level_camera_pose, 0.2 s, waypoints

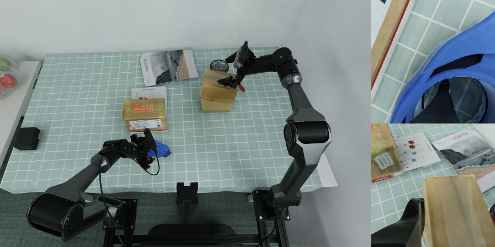R 154 641 560, -74 59 32, 34 -9 94, 99. L -147 842 297, 31 91 26, 44 10 -89, 63. Camera 891, 1 89 46, 100 -1 0
R538660390426559532534491594099 L463711324531591526544510411063

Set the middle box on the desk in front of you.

R539660391426558533533489594100 L463710324531591526544510411063
